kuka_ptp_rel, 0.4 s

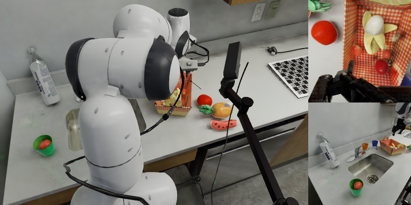R joints -11 12 -27 -116 6 137 -20, 499 -382 204, 12 -13 -98, 38 92 -7, 88. Camera -202 0 881, 63 -24 -73, -36 -93 0

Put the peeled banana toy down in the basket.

PTP_REL {A1 0.52, A2 0.01, A3 -0.55, A4 -0.18, A5 0.06, A6 0.28, A7 0.04}
